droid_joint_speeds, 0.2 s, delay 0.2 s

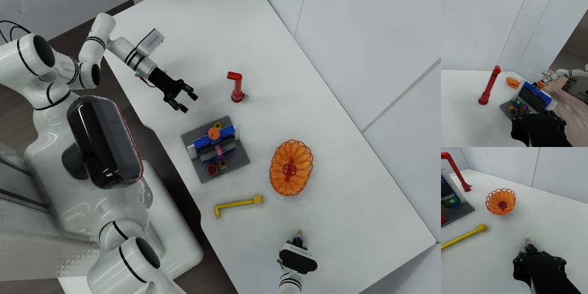R joints 11 86 -111 -42 -63 -46 -273, 368 -362 19, 49 40 -77, 63 -78 0, 14. L joints -16 -122 17 46 129 110 -77, 288 155 126, 39 -87 -29, -77 -48 42, 55. Camera 144 -314 1347, 13 24 -96, 87 -49 -1

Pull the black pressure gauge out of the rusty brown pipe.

[0.01, 0.02, 0.02, 0.06, 0.00, -0.02, -0.04, 0.54, 0.00, 0.00, 0.00, 0.00, 0.00, 0.00, 0.00, 0.00]
